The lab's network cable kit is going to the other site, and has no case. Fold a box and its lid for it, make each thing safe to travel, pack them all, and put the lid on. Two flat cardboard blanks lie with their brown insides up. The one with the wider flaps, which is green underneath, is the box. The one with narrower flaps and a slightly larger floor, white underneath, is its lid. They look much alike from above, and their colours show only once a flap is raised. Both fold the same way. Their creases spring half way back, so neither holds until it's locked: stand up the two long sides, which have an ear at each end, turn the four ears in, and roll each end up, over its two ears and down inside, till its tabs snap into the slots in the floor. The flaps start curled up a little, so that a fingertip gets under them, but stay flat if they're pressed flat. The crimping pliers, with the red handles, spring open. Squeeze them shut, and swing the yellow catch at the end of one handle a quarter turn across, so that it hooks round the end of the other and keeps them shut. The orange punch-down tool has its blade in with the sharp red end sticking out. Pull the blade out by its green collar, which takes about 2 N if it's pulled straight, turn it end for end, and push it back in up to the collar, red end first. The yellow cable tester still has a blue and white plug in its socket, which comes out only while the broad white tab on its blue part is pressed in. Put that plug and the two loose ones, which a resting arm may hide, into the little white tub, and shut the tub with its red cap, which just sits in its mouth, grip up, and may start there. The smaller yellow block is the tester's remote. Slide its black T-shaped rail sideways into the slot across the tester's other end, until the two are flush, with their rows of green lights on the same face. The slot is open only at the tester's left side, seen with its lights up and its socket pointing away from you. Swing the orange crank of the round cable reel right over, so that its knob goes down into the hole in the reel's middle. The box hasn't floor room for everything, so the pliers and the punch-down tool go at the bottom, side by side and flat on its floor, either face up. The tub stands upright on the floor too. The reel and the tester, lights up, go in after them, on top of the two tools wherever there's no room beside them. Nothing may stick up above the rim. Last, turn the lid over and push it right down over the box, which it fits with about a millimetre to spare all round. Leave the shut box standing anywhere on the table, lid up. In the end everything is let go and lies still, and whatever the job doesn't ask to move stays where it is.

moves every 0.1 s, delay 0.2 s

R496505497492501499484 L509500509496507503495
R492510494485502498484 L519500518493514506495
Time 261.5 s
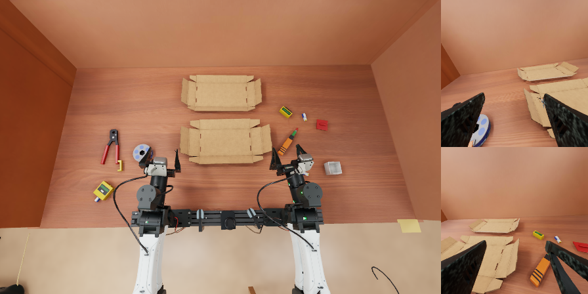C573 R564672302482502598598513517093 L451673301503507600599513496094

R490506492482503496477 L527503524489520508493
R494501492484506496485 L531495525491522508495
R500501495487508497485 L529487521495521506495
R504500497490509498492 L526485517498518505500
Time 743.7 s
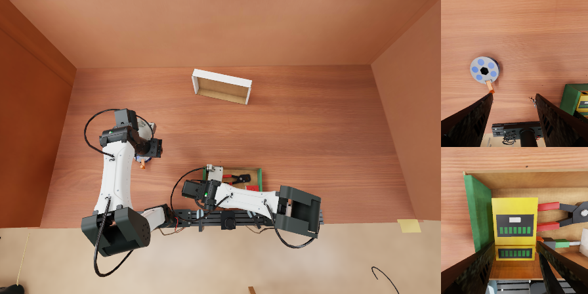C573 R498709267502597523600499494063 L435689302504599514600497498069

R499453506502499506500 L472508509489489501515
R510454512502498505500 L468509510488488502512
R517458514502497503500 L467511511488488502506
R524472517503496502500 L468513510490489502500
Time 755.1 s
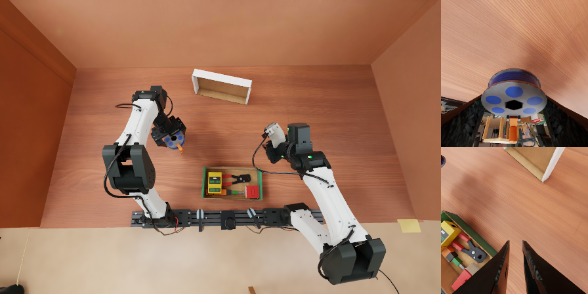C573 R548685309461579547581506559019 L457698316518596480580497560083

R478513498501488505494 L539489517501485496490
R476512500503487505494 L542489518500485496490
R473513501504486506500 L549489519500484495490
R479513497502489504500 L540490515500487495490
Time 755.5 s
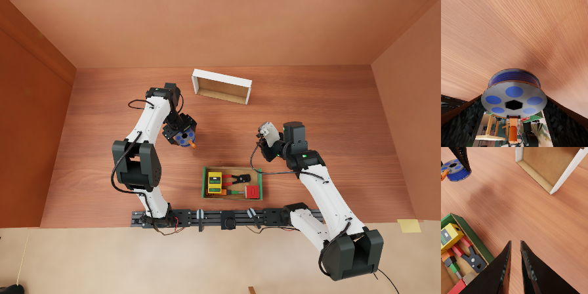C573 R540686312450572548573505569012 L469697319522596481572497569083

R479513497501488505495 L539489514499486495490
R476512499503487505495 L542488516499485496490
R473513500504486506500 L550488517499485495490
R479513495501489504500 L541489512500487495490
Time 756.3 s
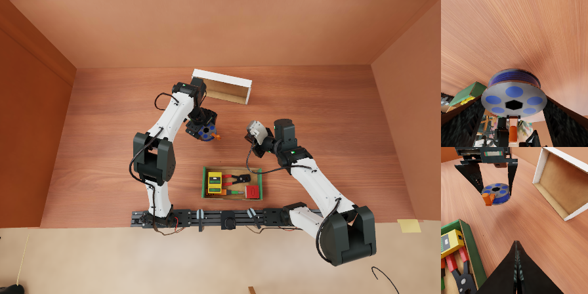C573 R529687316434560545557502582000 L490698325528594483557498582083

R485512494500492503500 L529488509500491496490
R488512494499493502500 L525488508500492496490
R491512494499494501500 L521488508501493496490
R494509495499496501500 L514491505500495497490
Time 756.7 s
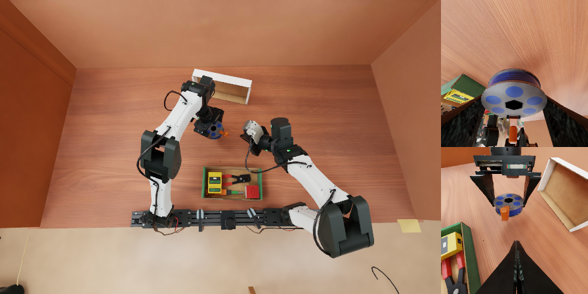C573 R524687318428556542551500586000 L498698327530594484550499586083

R496505496 L510493503500497498490
R497504497499499500500 L507495502500498499490
R498502498500500500500 L506496500500498500490
R499500500 L505497499
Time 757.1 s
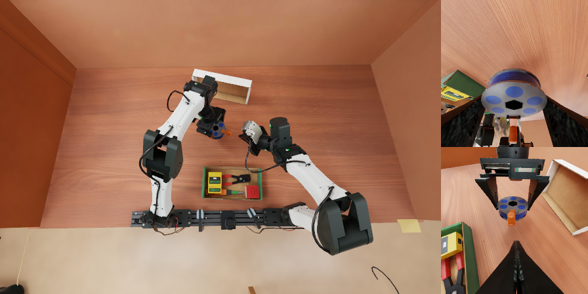C573 R523688318427555541549500587000 L500698327530594483547500588083

L504497499
L504497499
L504496499
L504495499
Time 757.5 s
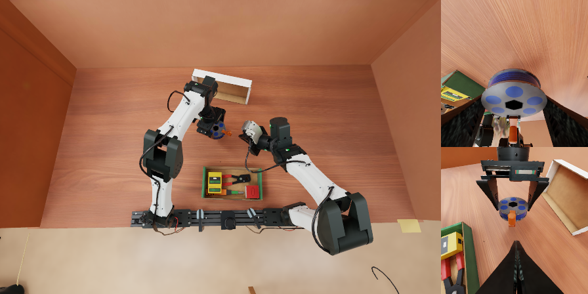C573 R523688318427555541549500587000 L500699327530594483547501588083

L504495499
L504495499
L505495500
L504495500
L504495500
L504495500
L504495500
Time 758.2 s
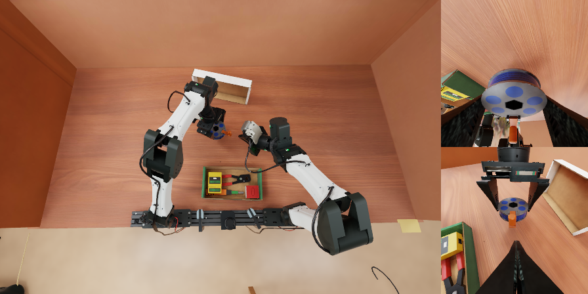C573 R523688317427555540548500587000 L500699327530594483546501589083

L504495500
L503495500
L502495501
L501495501
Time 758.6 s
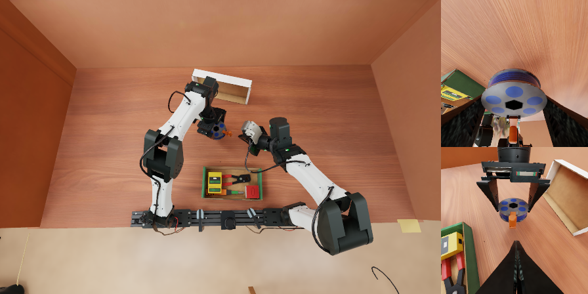C573 R523688317427555540548500588000 L500699327530594483546501589083

L501495501
L501495501
L501495501
L501495501
L501495502
L501495501
L501495502
L501495501
R490512502499500501500 L501495502
R481523504497501501500 L501495502
R482532500493501500500 L501495502
R483524504493502500500 L501495502
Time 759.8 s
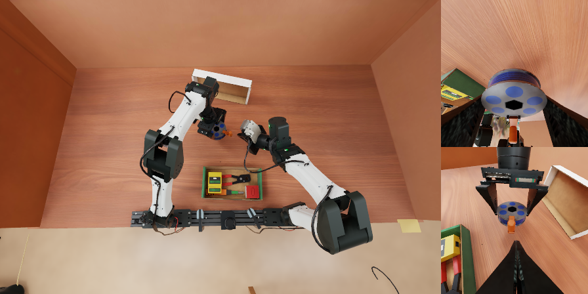C573 R519687320425551542547497588000 L501699327530594483546501589083

R482510511497502501500 L501495502
R486490509499502501500 L506494500499500496490
R491472506 L512492498498501494490
R488470507 L516492497498502492490
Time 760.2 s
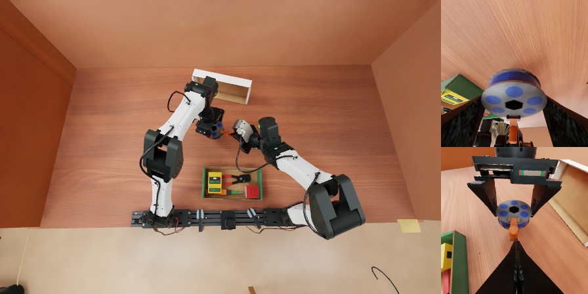C573 R514692321425553541548501588000 L497700328525596485545502589083

R480472510501500501500 L515494496498502493490
R472481513501499502500 L515496494497502493490
R470492515 L516496493497502493490
R475513513 L513497495498502495490
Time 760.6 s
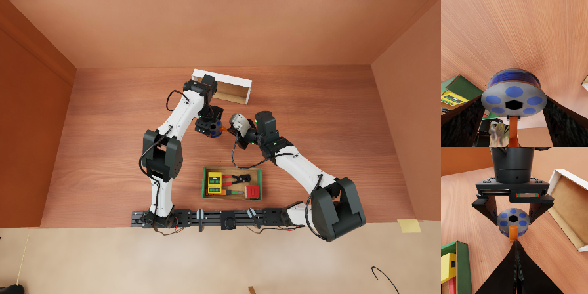C573 R508682325425551542549500587000 L498698329526595486545501589083

R479519514 L505498498499501497490
R489529507497502499500
R498538499496502498500
R504538494495502497500
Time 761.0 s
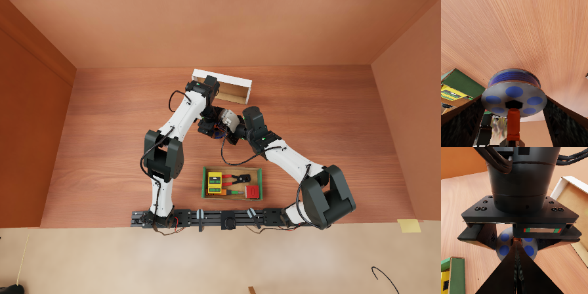C573 R501685328424551541548501588000 L501698327530594484546500589083

R506534491494501496500
R506525492494501496500
R506526492494501496500
R506525492494501496500
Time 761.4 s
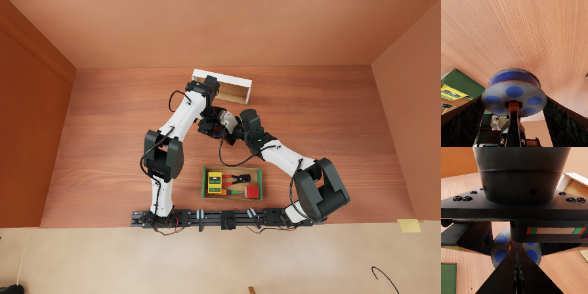C573 R500689329424550542549500587000 L501698327530594484546500589083

R514506490495500497500
R521487488497499498500
R531480482498499498500
R537477482
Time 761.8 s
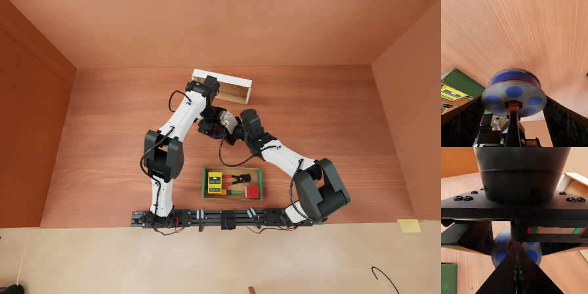C573 R500689328425551541549502587000 L501698327531594484546500589083

R539479478501498500500
R527489482
R522486489501497500500 L499501500
R523482493501497500500
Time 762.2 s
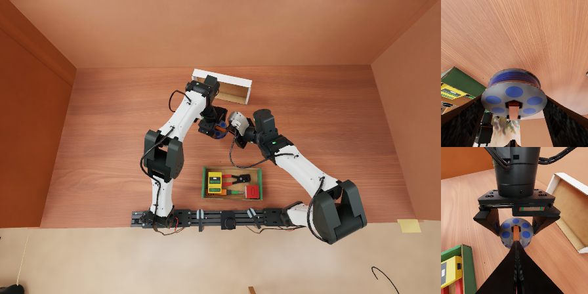C573 R511681323426553542550502587000 L502697327532593484546500589083

R527473496503498501500 L499501500
R526460501507497502500 L498501501
R516469501507496502500 L498501501
R507484500505496502500 L498501501
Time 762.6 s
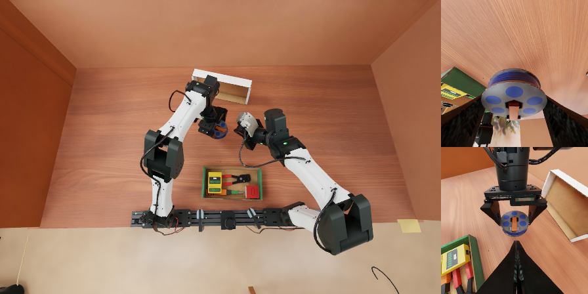C573 R519677320427555540551504586000 L502697327532593484547500589083

R502499497501497501500 L499502500
R503505497 L499502500
R503506497499499500500 L498502500
R503506497 L498502500
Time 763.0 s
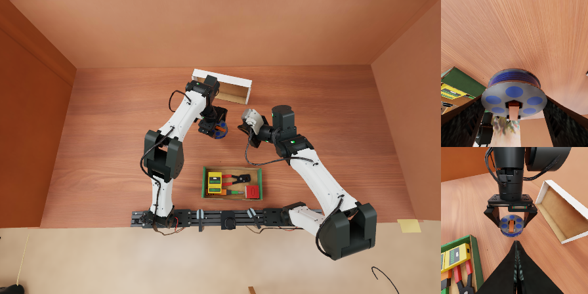C573 R521672321426553542549501587000 L502697327531594484547500589083

R503506496 L498502500
R503506496 L498502500
R503506497 L498502500
R503506497
R503506497
R503506496
R503506496
R503506497
R503506497
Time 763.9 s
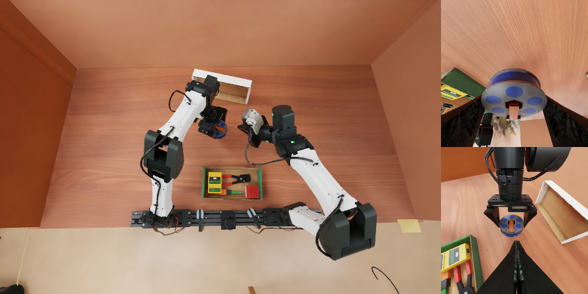C573 R521672321426553542549501587000 L501697327531594484547500589083

R503506497
R503506497
R503506497
R503505497
R502503498
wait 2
